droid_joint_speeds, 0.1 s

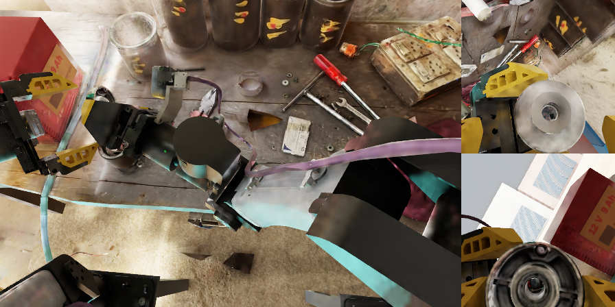R joints 60 118 55 71 -4 63, 260 221 205, 43 89 14, 48 -9 -87, 57. L joints 37 67 48 -61 66 -58, 242 253 207, 60 -69 -40, 73 28 62, 77. Camera 54 3 547, 39 8 -92, 9 -100 -5

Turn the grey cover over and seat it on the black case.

[0.00, 0.00, 0.00, 0.00, 0.00, 0.00, 0.50, -0.28, -0.23, -0.22, 0.61, -0.12, -0.70, 0.16]
